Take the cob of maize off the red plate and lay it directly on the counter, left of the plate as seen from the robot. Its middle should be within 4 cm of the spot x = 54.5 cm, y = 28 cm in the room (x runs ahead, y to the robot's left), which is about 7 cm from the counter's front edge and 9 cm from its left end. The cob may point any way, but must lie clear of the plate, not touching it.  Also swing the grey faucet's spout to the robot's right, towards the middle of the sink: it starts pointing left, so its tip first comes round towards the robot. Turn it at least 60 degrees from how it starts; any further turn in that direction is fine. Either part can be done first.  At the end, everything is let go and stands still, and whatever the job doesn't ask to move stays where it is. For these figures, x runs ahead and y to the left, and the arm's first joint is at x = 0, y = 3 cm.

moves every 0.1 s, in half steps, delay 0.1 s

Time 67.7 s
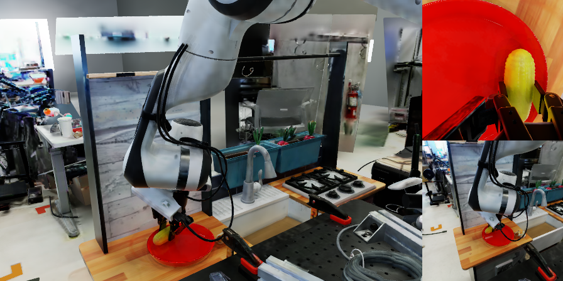C516 R469626439479597514421474555032e522476376

R502498498500500500467
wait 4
R505476497
R507454495
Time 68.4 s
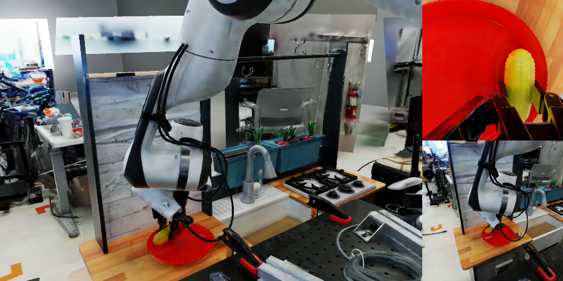C516 R469626439479597515421474555032e522476376

R509432493
R510416491
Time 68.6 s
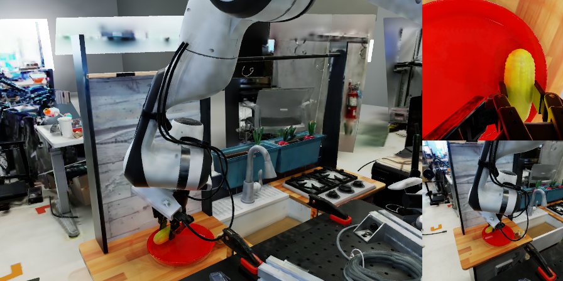C516 R469624439479597515421474555032e522474376

R510428491
R512450490
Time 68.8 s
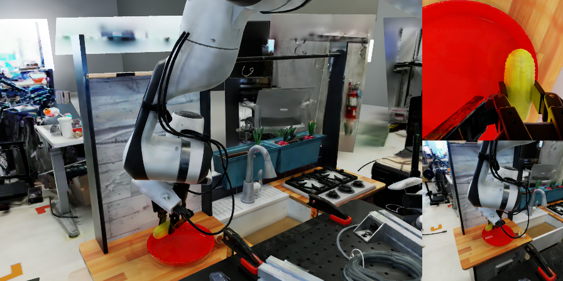C516 R469618440478596515421473556032e523470376

R512472490
R512486490
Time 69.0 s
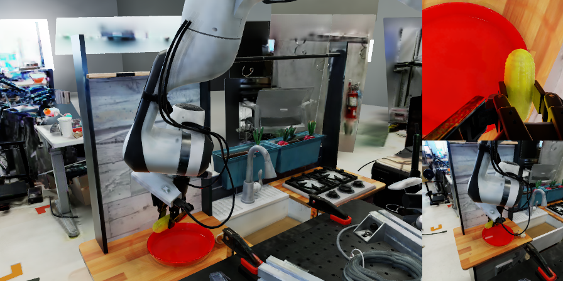C516 R469616440477596516422473556032e523468375

R508492491
R505490495
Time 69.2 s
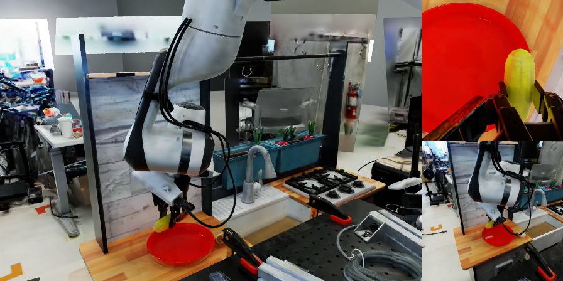C516 R470616439478596515421473556032e524467375

R503490496
R501490496
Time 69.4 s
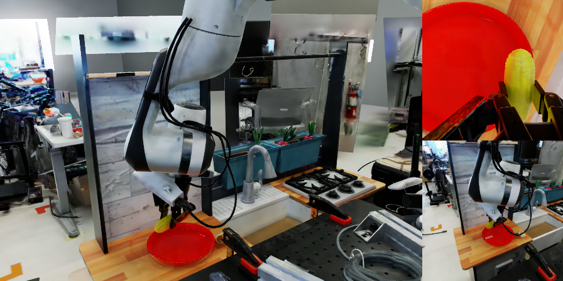C516 R471615439478596515421473555032e523466375

R499494496
R499498496
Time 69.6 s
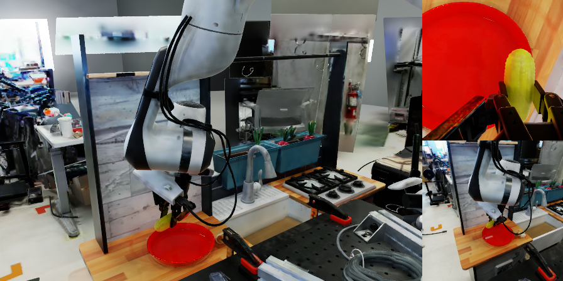C516 R471615439479597515421474555032e523466374

hold
hold
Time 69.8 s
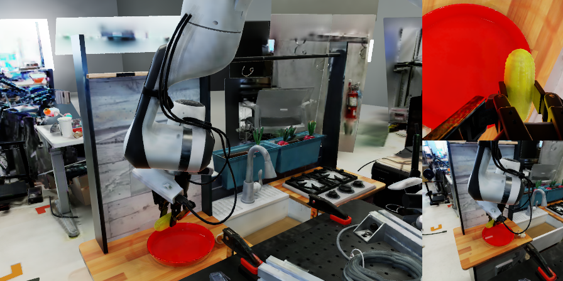C516 R471614438479597514420474555032e523465374

hold
hold
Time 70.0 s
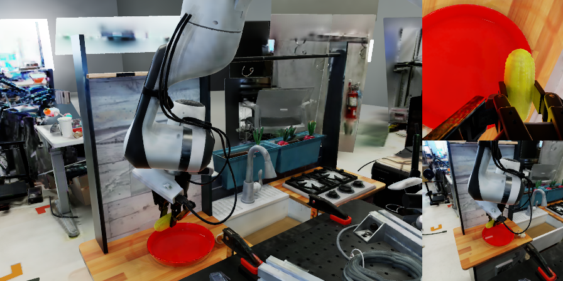C516 R471614438479597514420475555032e523465374

hold
R489490480499486496490
R481480456496470489490
R467470419495446481490
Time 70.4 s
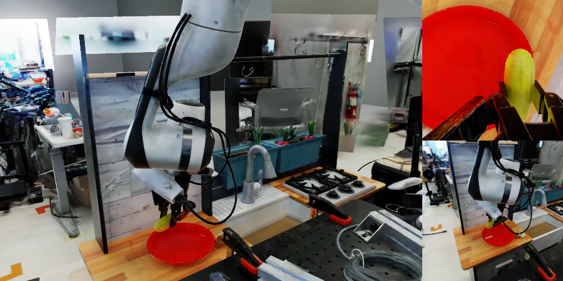C516 R470614436480597512418477552032e522464372

R458464391494430475490
R453470370495420471490
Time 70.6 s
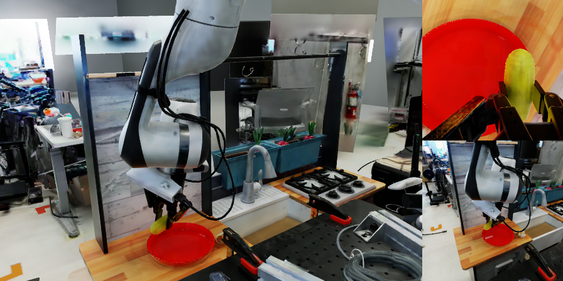C516 R466612429484598507410482539032e521462368

R452480362495414469490
R462510378497424471490
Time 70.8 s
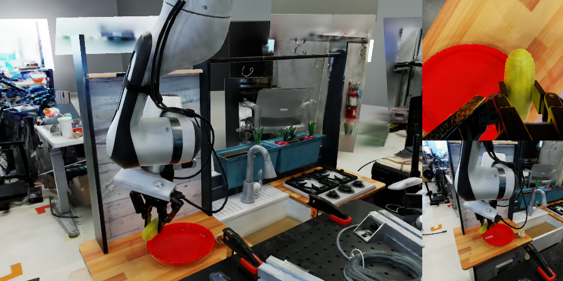C516 R461610418490599502402490519032e518460361

R470536400496434475490
R484562440499456484490
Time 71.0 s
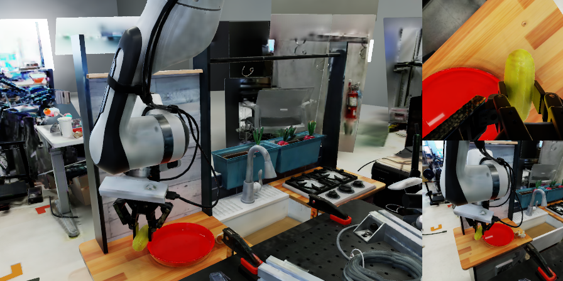C516 R459611408497600499400497502032e516460356

R488584476501474492490
R491582505503486496490
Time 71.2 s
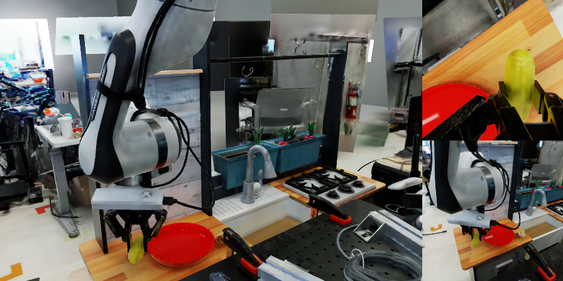C516 R458614403500600498400500495032e515462354

R487574514502490500490
R481562517504492503490
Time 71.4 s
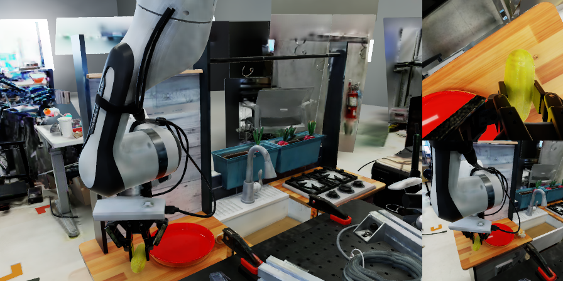C516 R460619403502600498400502494032e513465354

R477552516503494505490
R475538516503494505490
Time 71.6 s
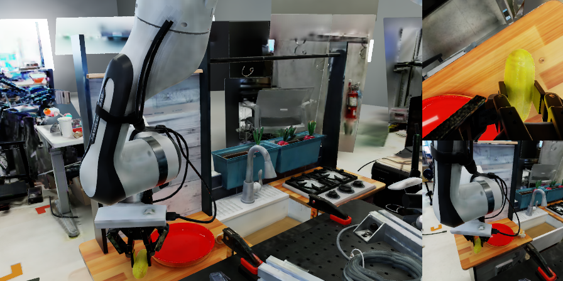C516 R460622403503600498400503493032e512468354

R475530514503494507490
R477522514503496507490
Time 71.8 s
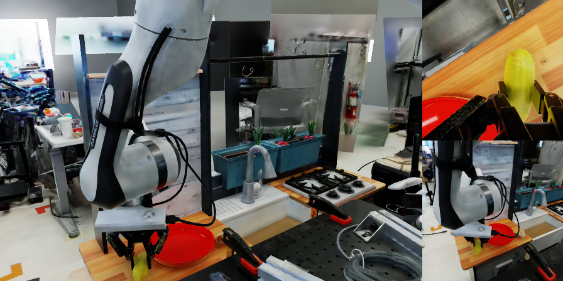C516 R460623403503600498400503493032e512469355

R478520512503496507490
R480518513503496507490
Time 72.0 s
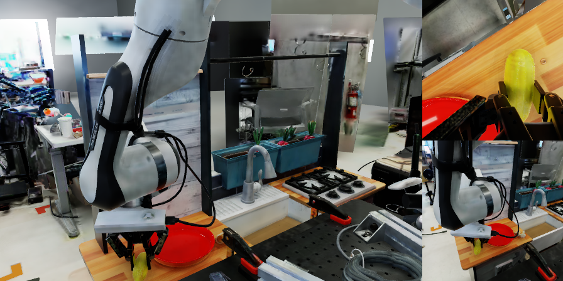C516 R460623403503600498400503493032e512469355

R480518513503496507490
R482518511501496504490
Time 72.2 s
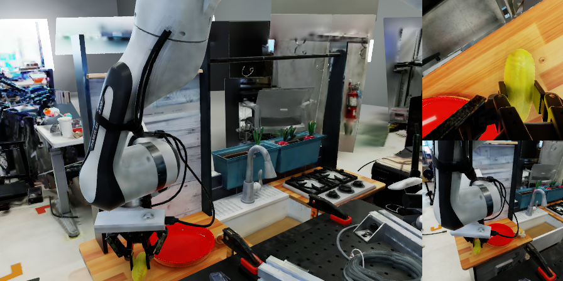C516 R458624404502600499400502492032e512470355

R488514508
R493508505
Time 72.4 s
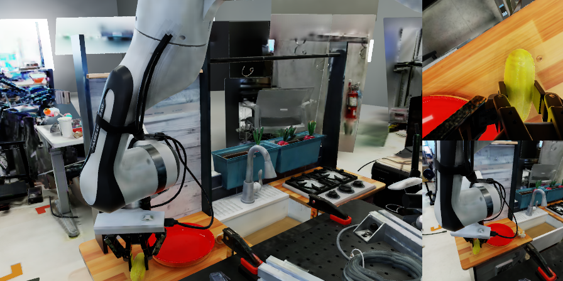C516 R458625405501600499400501491032e512472356

R496502501
hold
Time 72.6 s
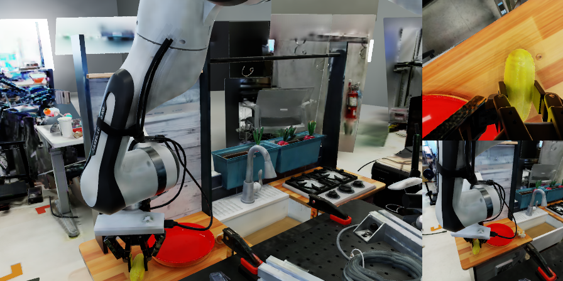C516 R457626405501600499400501491032e512472357

R501496496
R503496496
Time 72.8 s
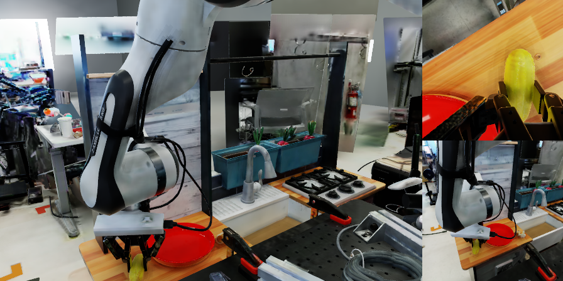C516 R457626405501600499400501491032e512473357

R503496496
R502496498
R502496498
R502496498
R502496498
R502496498
R502496498
R502496498
R502496498
R502496498
R504496499
R504496499
R504498499
R506498499500500500523
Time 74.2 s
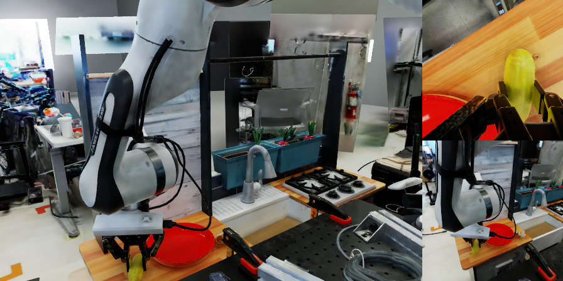C516 R456626405500600499400500491032e512472357

R506498499500500500524
R504498499500500500524
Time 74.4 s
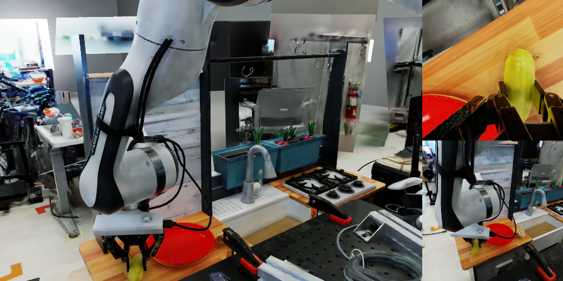C516 R457626405501600499400500491036e512472357

R502500500500500500516
R500500500500500500506
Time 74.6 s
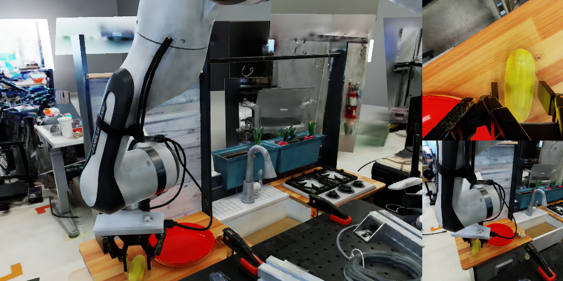C516 R457626405501600499400501491053e512472357

hold
hold
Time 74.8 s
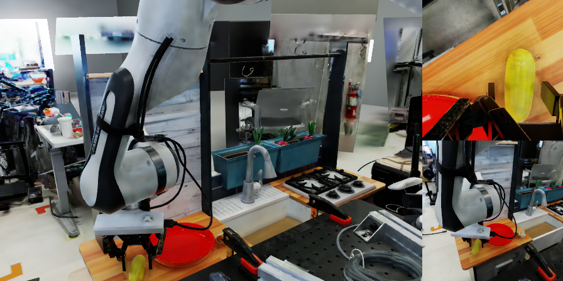C516 R457625405501600499400501491056e512472357

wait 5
R500476500
R500452500
R500412500
R502380498
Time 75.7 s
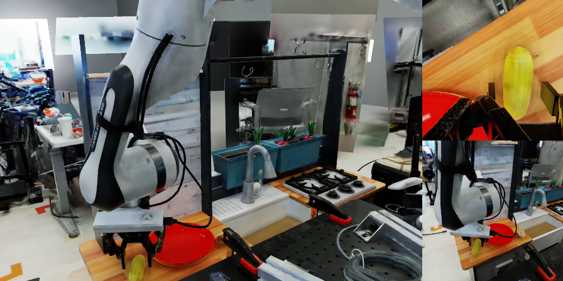C516 R456623405500600500400500491055e512470356

R507376493
R512384490
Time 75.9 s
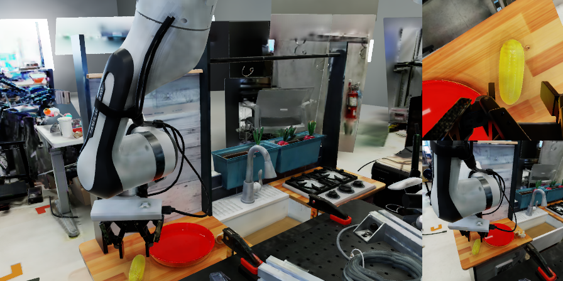C516 R455613406499600501401499490055e514463355

R516422489
R518458489
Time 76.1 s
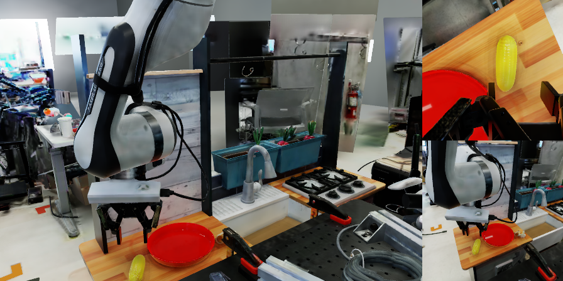C516 R455605406499600500401499490055e516457354

R516486491
R513500494
